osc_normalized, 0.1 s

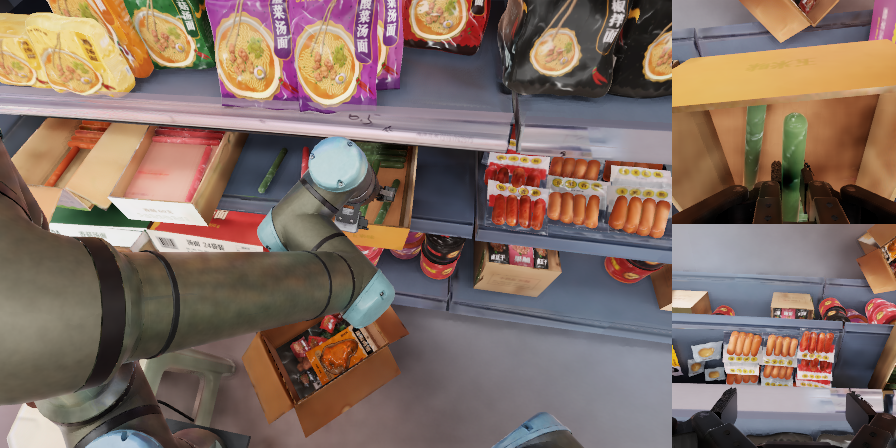R 379 -360 426, 49 1 -87, -3 100 0, 88. L 563 82 86, 49 -5 -87, 11 99 0, 17. Camera 80 2 745, 51 17 -84, 18 -98 -9

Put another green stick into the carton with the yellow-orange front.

[0.000, 0.000, 0.000, 0.000, 0.000, 0.000, -1.00, 0.002, -0.003, -0.061, 0.003, 0.042, 0.003, 0.65]
